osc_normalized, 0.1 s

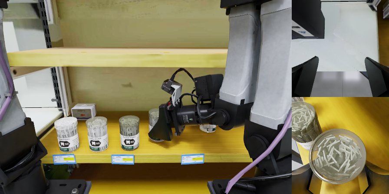R 228 -25 42, 44 85 -27, 89 -46 0, 57. L 189 505 230, 83 0 -56, 0 -100 0, 87. Camera -247 5 298, 95 0 -30, 0 -100 -1

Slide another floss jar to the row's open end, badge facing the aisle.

[-0.004, -0.012, -0.010, -0.001, 0.006, -0.003, -0.02, 0.000, 0.000, 0.000, 0.000, 0.000, 0.000, -1.00]
